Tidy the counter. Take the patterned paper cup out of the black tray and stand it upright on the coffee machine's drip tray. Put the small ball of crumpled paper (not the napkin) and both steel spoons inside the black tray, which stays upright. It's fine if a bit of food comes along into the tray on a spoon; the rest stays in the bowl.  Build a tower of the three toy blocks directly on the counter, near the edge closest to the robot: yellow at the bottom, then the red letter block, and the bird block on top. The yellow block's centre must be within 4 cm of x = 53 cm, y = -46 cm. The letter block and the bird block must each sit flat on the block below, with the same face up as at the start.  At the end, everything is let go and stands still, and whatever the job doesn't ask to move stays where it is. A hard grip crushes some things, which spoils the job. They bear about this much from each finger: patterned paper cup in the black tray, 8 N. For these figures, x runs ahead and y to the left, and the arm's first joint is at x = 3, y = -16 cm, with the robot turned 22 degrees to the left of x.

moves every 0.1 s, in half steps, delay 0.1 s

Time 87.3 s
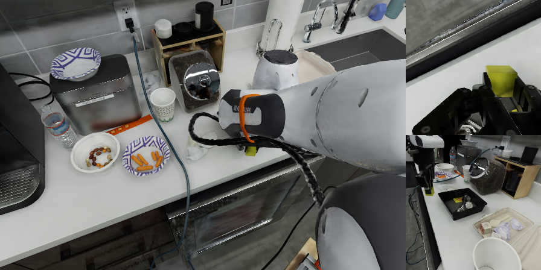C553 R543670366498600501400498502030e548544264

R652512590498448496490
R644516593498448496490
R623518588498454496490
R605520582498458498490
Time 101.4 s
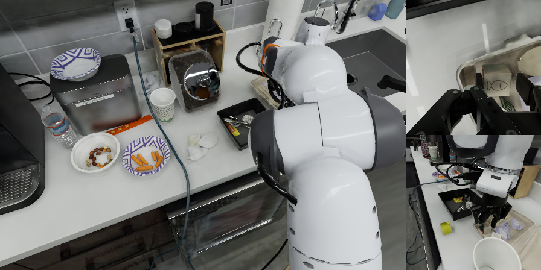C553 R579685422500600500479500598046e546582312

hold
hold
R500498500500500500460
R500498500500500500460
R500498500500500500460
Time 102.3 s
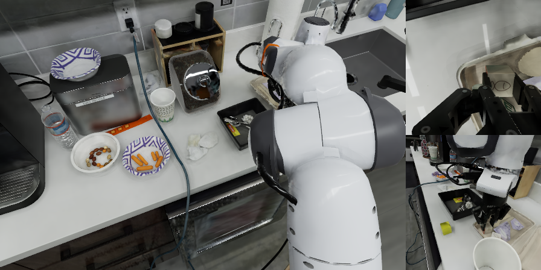C553 R578684422500600499479501598030e546581312

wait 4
R500484498
R500468498
R499440494
R499418490
R498426464500494500490
R498442436500490498490
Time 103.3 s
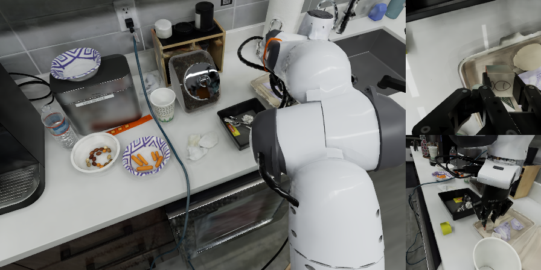C553 R578678422499600500479500598030e546579310

R498470387500482498490
R498488347498476496490
R494496334500474496490
R490498330502474498490
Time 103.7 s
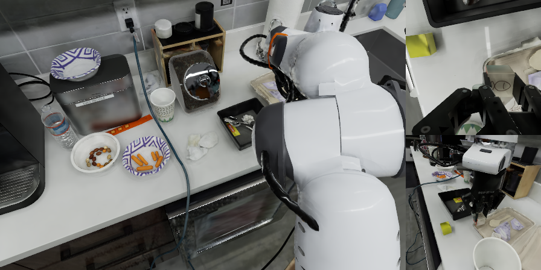C553 R579673410499600499474501597030e545569302

R488496350504476498490
R489496372504476500490
R490506404506480497490
R494516432506484497490
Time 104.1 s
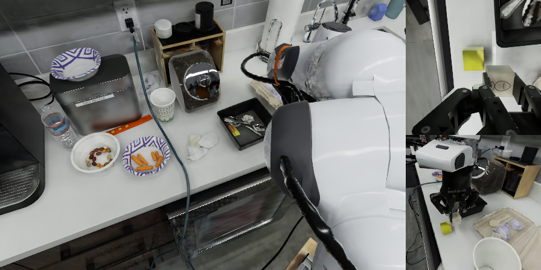C553 R577673390498600497466502594030e545557289

R499524460505488495490
R501528478505490495490
R505520489505490493490
R504510498505492495490
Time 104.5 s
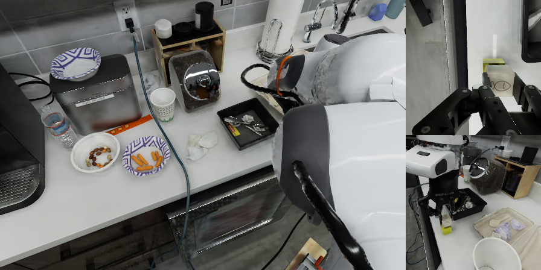C553 R577677385498600497464502593030e546554286

R502504502505492495490
R502500504505492495490
R502500504505492495490
R504500503505492495490
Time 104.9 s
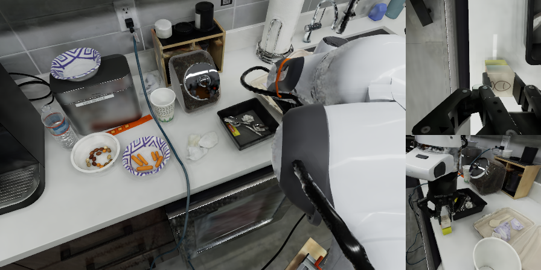C553 R577677385498600498463501593030e546554286

R502500500503494496490
R502498498502496496490
R502496496
R500496498
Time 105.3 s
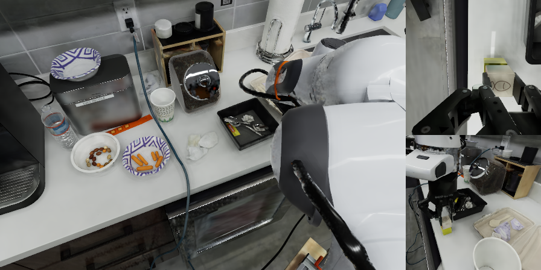C553 R577678385500600499461501592030e545554285

R500496498
hold
hold
hold
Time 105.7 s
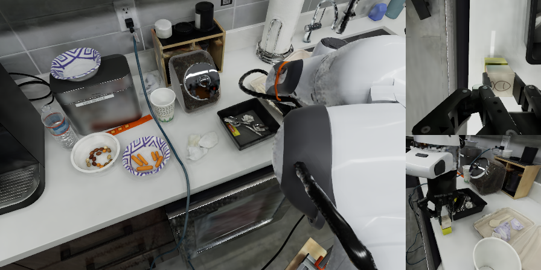C553 R577677385500600500460500592030e546554285

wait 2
R500504500
R500506500
R500506500500500500527
R500506502500500500527
R502504504500500500527
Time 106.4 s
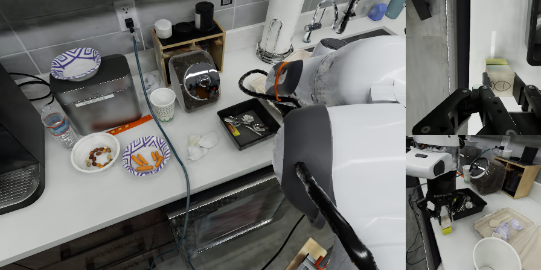C553 R577677384500600499460501592036e546554285

R502504504500500500520
R502504504500500500512
R502504504
R502504504
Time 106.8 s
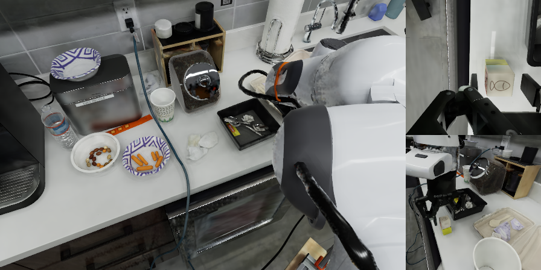C553 R577677384500600499460501592057e546554285

R502504504
R502504504
R502504504
R502502504
R502502504
R500502504
R500484504
R500466504
R500438504
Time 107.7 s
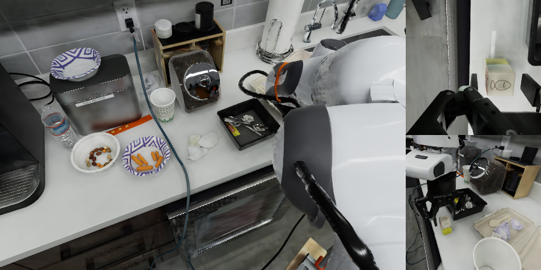C553 R577677385500600500460500592057e546554285

R500414498
R504418503498510502489
R508432513496522502489
R519456544496544502491
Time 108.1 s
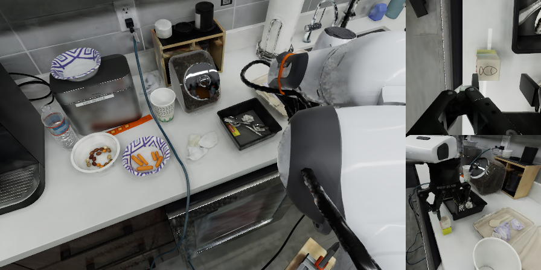C553 R578669388500600502462498592050e546553283

R527476573494560501500
R537492608494578501500
R542506634494588503500
R543520642492588501500
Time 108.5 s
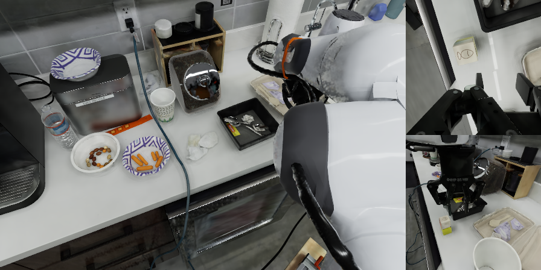C553 R583664400500600503497497600046e546559291

R541530640492584501500
R533546623494570501500
R525556606494556501500
R516562585494538501500
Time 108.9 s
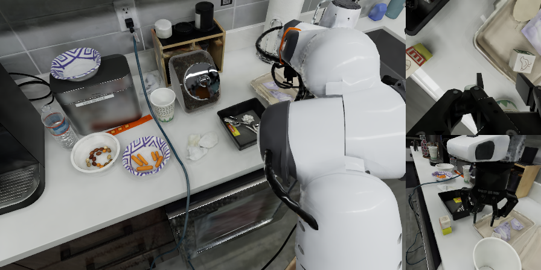C553 R589669415500600502531498595046e547572305

R508562569496524502500
R500546552496514502500
R495530539497508504500
R489510526498504504500
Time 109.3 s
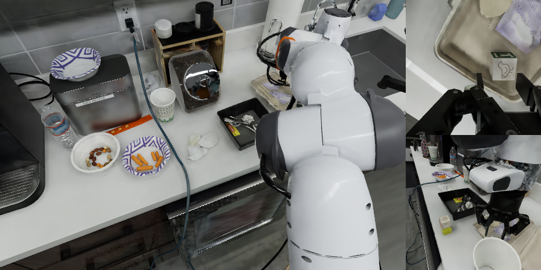C553 R593681424502600500543499590046e549585314

R484494518
R483486510
R481484506499502506500
R482486504497502506500
